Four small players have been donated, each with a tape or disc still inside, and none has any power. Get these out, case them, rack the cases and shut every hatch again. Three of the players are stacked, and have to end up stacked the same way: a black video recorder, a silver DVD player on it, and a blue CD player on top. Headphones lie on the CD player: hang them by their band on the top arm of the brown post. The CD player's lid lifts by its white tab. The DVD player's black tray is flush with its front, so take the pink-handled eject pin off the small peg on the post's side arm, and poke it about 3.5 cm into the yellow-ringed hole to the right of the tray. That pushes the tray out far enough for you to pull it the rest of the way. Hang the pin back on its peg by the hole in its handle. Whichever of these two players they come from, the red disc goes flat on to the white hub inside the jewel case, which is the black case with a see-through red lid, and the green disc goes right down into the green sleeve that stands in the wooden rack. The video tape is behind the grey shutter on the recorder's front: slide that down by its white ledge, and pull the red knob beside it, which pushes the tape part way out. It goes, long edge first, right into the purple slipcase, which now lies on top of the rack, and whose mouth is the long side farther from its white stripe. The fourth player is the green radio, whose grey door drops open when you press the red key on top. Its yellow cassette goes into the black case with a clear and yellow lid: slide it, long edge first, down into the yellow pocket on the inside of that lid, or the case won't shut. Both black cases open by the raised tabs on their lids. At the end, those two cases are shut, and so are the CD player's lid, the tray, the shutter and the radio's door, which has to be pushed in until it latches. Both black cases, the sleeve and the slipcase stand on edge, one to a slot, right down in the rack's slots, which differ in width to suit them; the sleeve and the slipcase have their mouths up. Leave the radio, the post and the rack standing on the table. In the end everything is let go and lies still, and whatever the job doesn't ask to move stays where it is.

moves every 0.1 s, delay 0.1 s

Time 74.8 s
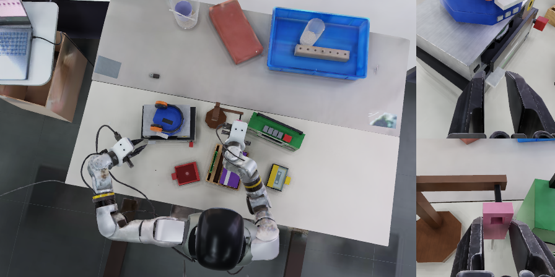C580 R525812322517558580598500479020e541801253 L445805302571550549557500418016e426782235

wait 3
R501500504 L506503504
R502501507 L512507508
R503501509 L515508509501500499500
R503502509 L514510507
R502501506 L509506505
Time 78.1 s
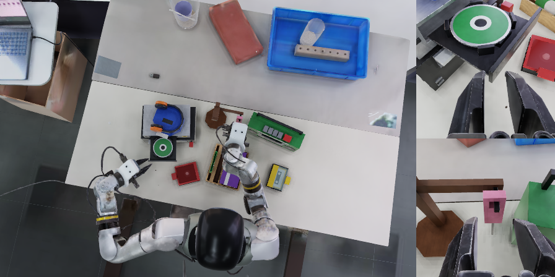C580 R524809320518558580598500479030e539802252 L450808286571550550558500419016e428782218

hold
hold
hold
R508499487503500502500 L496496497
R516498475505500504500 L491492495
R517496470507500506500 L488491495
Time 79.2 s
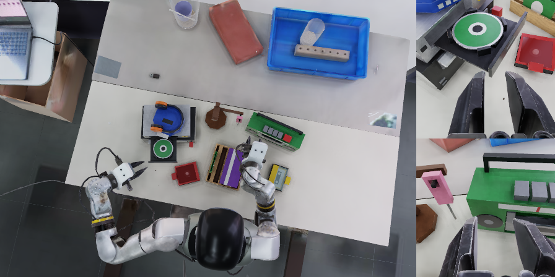C580 R542808306515550585597511477030e551808235 L446802282573552544548507412021e426779218

R532496486505500506500 L494497504505508510505e495488509
R534496486505501506500 L496497505506508510506e494487509
R535496486505501506500 L498497506506509509505
R536496487505501506500 L499498506505508508500
R535495487505501505500 L500499506505509509506
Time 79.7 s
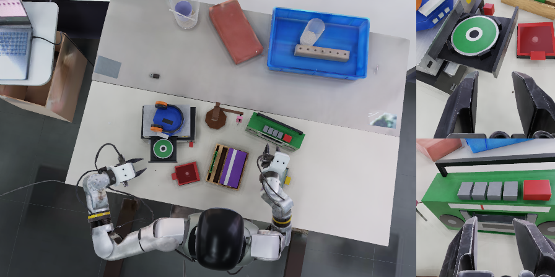C580 R556808300513546588595519477030e560807223 L447800283573557538532520407028e425775221

R538494486505502505500 L501499506505509510506
R538495486505502505500 L501499506505509509500e496487510
R539495485505502505500 L501499506505509509506e496484510
R541496484504503504500 L502498507506509509506
R541495484504503504500 L502497508506507508500
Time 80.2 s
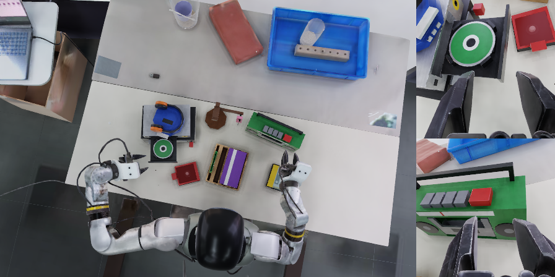C580 R573806293511540591594527477030e565802210 L449799284570565529510531405038e423771227

R540495483505503504500e508485477 L502497508506508509506
R542495482505503504500 L502497509507508510506
R540495482505503504500 L502498508506508509500
R527495489504502503500 L503498509507510511506e500484512
R516496493 L505497510508512513506e500480514
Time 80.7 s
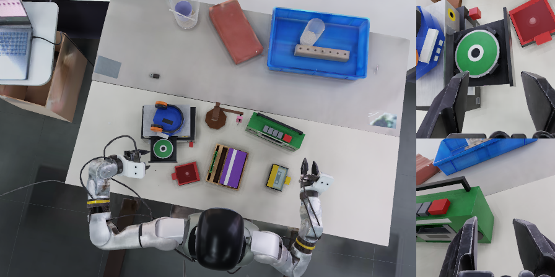C580 R585805288510535593591533477030e567798203 L452797287564573523488540409047e423767231

R508497496 L506497511509513514509
R507499496 L506497511510512513506
R506499497 L506497511510512514508
R506499497 L506498511510512514506
R504500497 L506498511510513514508
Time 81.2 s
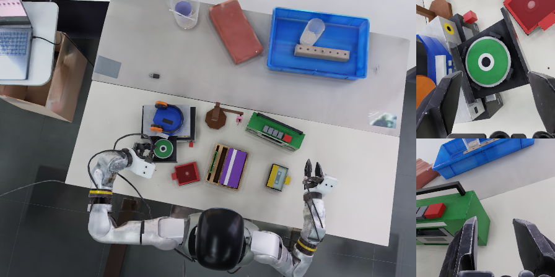C580 R586804287511535593591533477030e567798203 L455796289554582521462545419059e424760237

R503500498 L506499511510513514506
L505500512511512515508
L505500512511512515505
L504500512511512515500
L504499513512512515500
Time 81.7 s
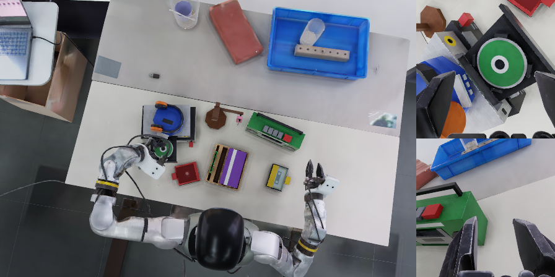C580 R587804287512535593591533476030e567797202 L459797292539590521435543438068e427752242

L502499513513511514500
L502498513513511515500
L502497513514510515500
L502496515514510516500
L502497515514510515500
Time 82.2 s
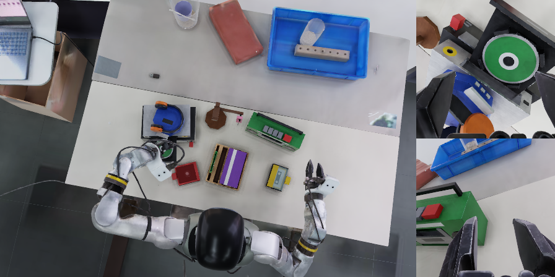C580 R587804287512535593591533476030e567797202 L462798294523593528415533459068e430746245

L502498515514511516500
L502499514514510516500
L502499515514510516500
L499499511514510515500
L495499506515509514500e493509497
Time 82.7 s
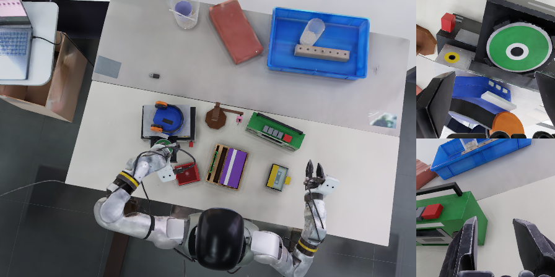C580 R587804287512535593591533476030e567797202 L463800296507592538403515480068e433743247

L493500501513504511512e488515494
L493499501511499509512
L494497502509497507507
L494498502508497504500
L494500502507497503500
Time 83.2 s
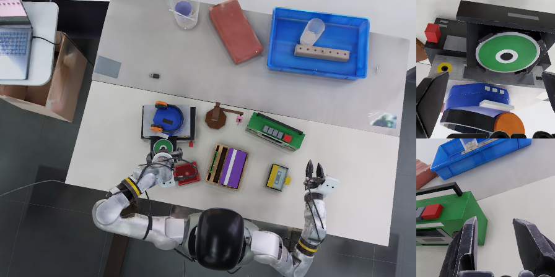C580 R587804287512535593591533476030e567797202 L462802293496588547401504485080e430746245

L494500502506497503500
L493501501505496504500
L493501501505496503500
L495500503504497502500
L496499505504498500500
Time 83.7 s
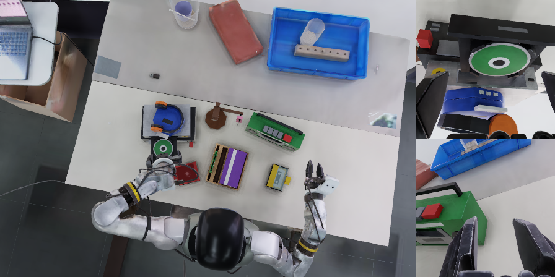C580 R587804287512535593591533476030e567797202 L461803291491586551401500484080e429748244

L496498506503498500500
L496498507503498500500
L497498507
L497498507502498500500
L497498506
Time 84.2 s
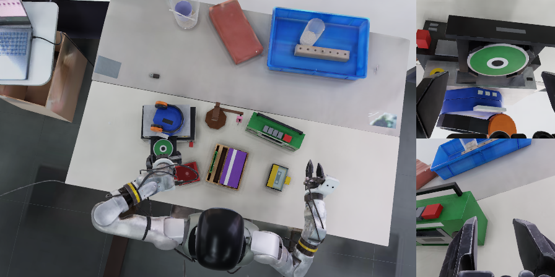C580 R587804287512535593591533476030e567797202 L460803291491585552401499483080e429748244

L498498504
L499499502
hold
hold
hold
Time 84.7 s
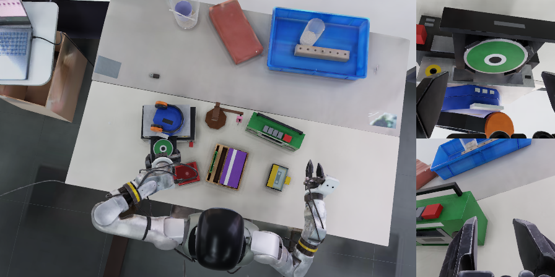C580 R587804287512535593591533476030e567797202 L459803292490585552402500482080e429747245

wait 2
L499507505501500499500
L499515509
L498517511
L498514511
L498509508
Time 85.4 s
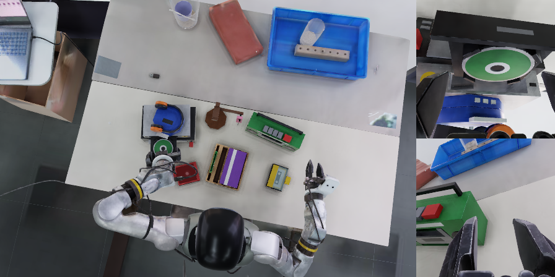C580 R587804287512535593591533476030e567797202 L459808295491584553402500482080e431746247

L498507506
L499504503
L499503501e499504501
Le497505500
hold
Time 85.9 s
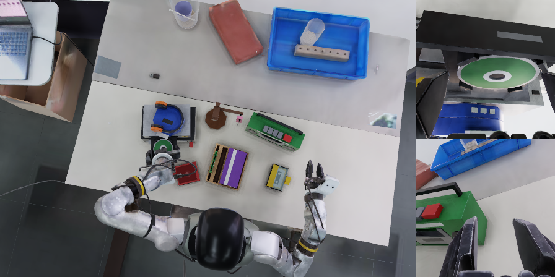C580 R587804287512535593591533476030e567797202 L459810297491584553402501481080e433745249

L502498501501500500493
L501499500501500500493
L500500500500500500486
L501500499500501500486
L501501499499500500486
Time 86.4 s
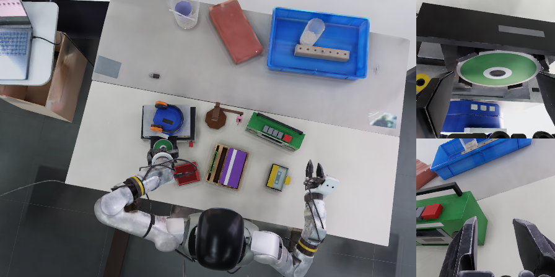C580 R587804287512535593591533476030e567797202 L459810297491584554402501481068e432746249

L501501499499500500487
L500501499499500500493
L500501499500500500493
L500501499500500500493
hold
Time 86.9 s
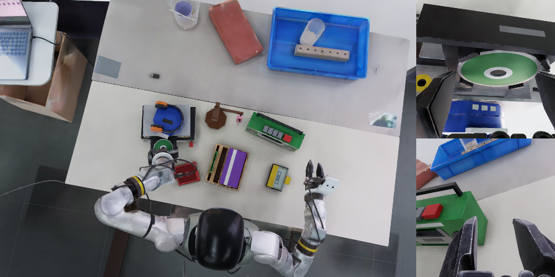C580 R587804287512535593591533476030e567797202 L459810297490584554402501481067e432746249

L499496499
L499491499
L500485495
L500481492
L501486494
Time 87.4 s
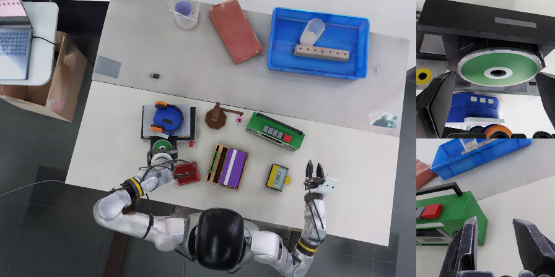C580 R587804287512535593591533476030e567797202 L458805296490584554402501481067e431747247

L501493497
L501498499
L501498501
L501497501
L501497502
L501498501
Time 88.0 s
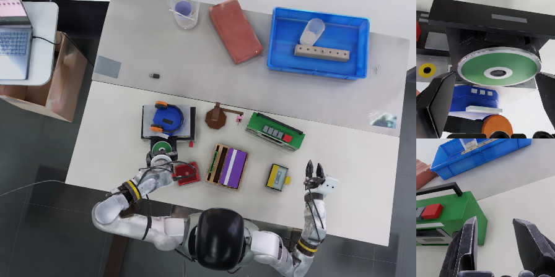C580 R587804287512535593591533476030e567797202 L458804295490584553402501481067e429748245

hold
hold
hold
hold
L500499500500498499490e500500500
L498498499498495497490e499501498
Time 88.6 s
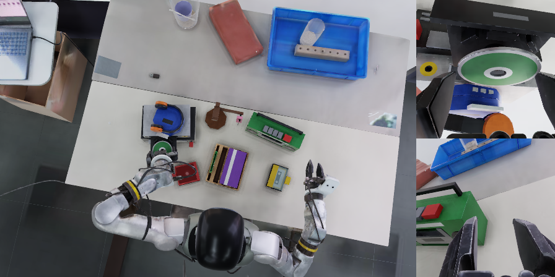C580 R587804287512535593591533476030e567797202 L459804295490584553402501481067e429749244

L498496496496490493490e497503496
L498495494494486488490e495505493
L501495491491484484490e494508493
L507495488488484481490e494510494
L514494486486486479490e495511497
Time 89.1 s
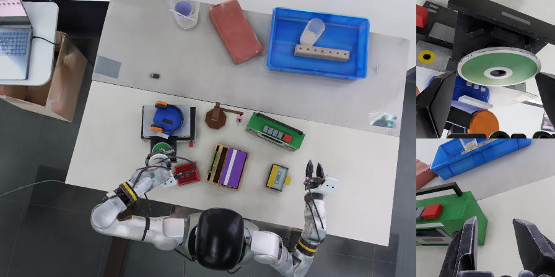C580 R587804287512535593591533476030e567797202 L460801292499590543410518461067e427752243

L521492484485489477490e495514499
L524496481482492476490e495518502
L524501477479496478490e496518505
L520505475478498483490e498512506
L518499481484500487490e500508506
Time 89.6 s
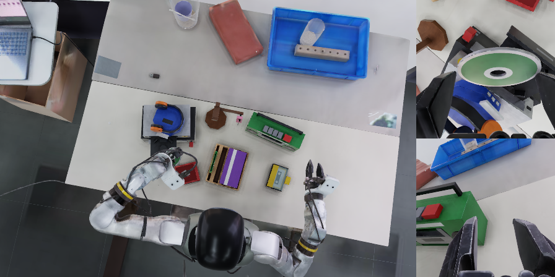C580 R587804287512535593591533476030e567797202 L471796286525593528421536450067e426756243

L513498488489501491490e500505504
L505501493493500496490e500502502
L501502497496499498490
L499502498
hold
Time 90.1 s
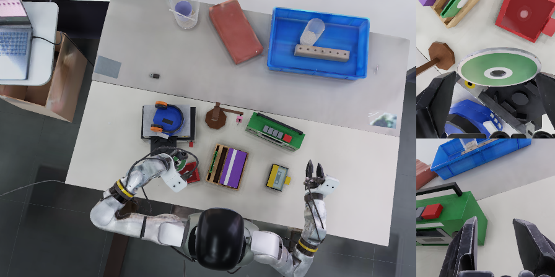C580 R587804287512535593591533476030e567797202 L474795283532593520424537447067e425758244

hold
hold
hold
hold
L502500501499499498490e500501501
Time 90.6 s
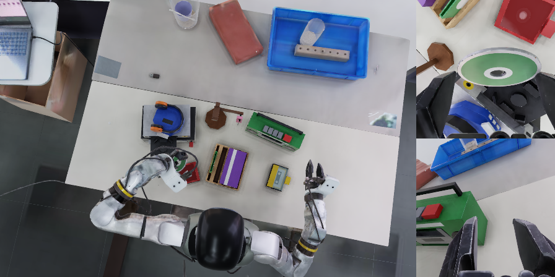C580 R587804287512535593591533476030e567797202 L474795283532593519424538447067e425760245

L507501504496495493490e500506504
L514503507492489486490e500514508
L522506510487483480490e502521512
L528510511482481477490e504526517
L534513510478481477490e509527523
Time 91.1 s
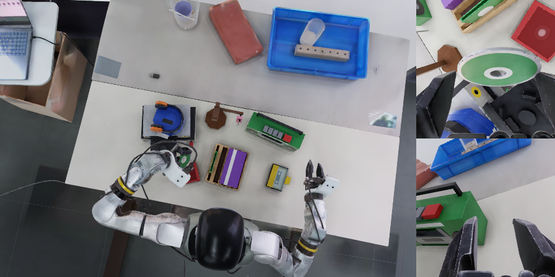C580 R587804287512535593591533476030e567797202 L483796287553584514447546428067e427766251

L538516507474482481490e514525527
L541520502472485487490e518522531
L541522496472489493490e522517532
L536525490474493499490e524513529
L530523487479496503490e522507525
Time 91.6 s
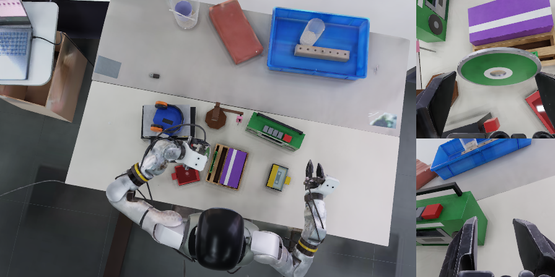C580 R587804287512535593591533476030e567797202 L501802288566575494469521407067e434774262

L521519488484497506490e519503519
L512514491490499506490e513501513
L505507495495499504490e506500506
L502502498
L502499499
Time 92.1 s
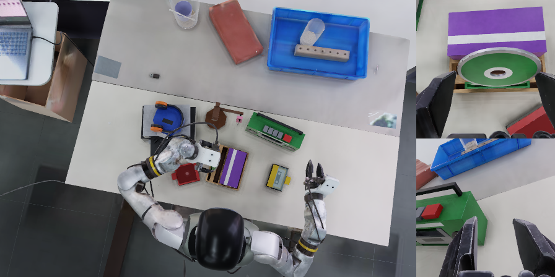C580 R587804287512535593591533476030e567797202 L505807285562577486471506404067e439776267

L503498500
L503497500502502499490
L502497500502502499490
L501498500
L501498500
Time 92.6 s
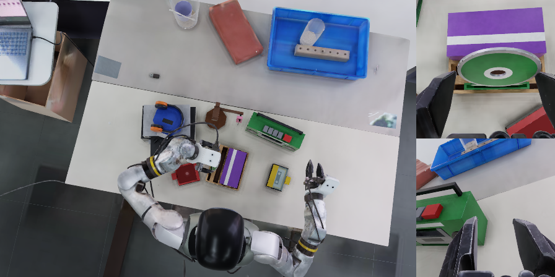C580 R587804287512535593591533476030e567797202 L506807285563577486470507405067e440776267

hold
hold
hold
hold
L499503501
L499506501501500501490
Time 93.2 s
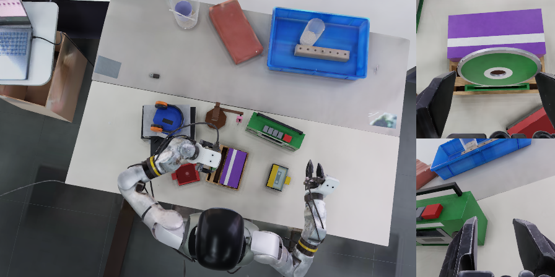C580 R587804287512535593591533476030e567797202 L506807285563577486469508405067e439776267

L499506501
L498509501
L498510500
L498508501
L499505500
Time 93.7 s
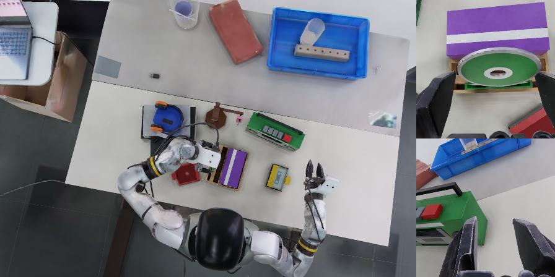C580 R587804287512535593591533476030e567797202 L506809286562577487469509405067e439777267

L499504500
L499505500498499496490
L499505500497499491490
L498504501496499488490
L498501503497499487490
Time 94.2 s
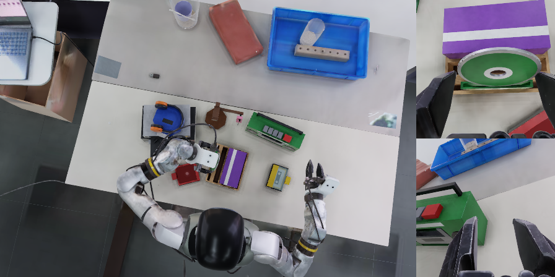C580 R587804287512535593591533476030e567797202 L505811285568572485470509405067e438779264

L497502502496500487490
L497503502496500486490
L498504501496500488490
L499505501497500490490
L500504501498500493490
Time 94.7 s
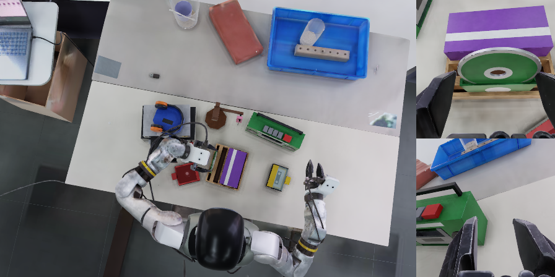C580 R587804287512535593591533476030e567797202 L504813286579559482472509405067e436784260

L500506500498500495490
L500507499498500497490
L499507499
L499505499
L499504498
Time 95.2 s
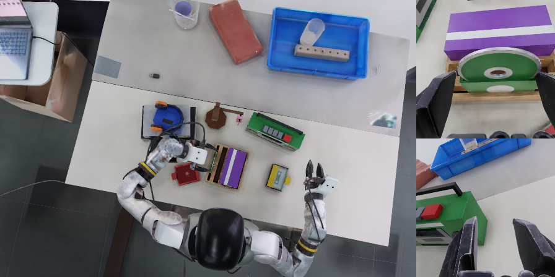C580 R587804287512535593591533476030e567797202 L504815287582555482472510405067e437786259

L500503497
L500503497
L499503497
L499503497
L499503497
L499503498
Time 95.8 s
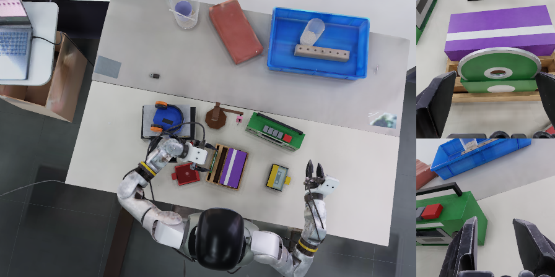C580 R587804287512535593591533476030e567797202 L504815287582555482472510405067e437786259

L500500500500500500490
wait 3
L500500500500500500514
L500500500500500500511
L500500500500500500507
hold
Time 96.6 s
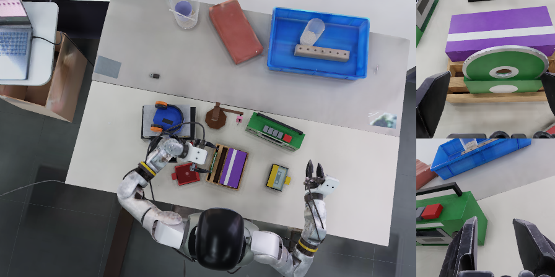C580 R587804287512535593591533476030e567797202 L504814287582554482472511405077e436785259

L491495502
L481488504
L476476506501493502500
L479463509504487503500
L479464502503482501493
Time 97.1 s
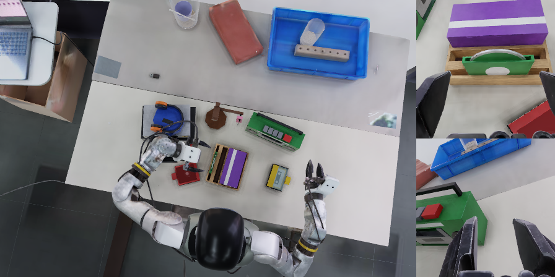C580 R587804287512535593591533476030e567797202 L495810288580559488479509403077e432779255

L476471497501480497493
L475477493500479494477
L477475494502480492480
L477476494503480491471
L478477495504480490481
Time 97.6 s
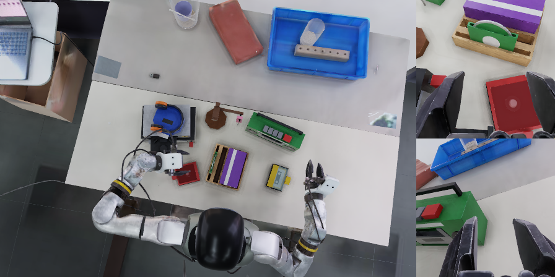C580 R587804287512535593591533476030e567797202 L480807281579560510513499401044e424766238

L480470504510480491473
L475477500509482496481
L471492498505480499479
L470500494502480500488
L472506497500481500490
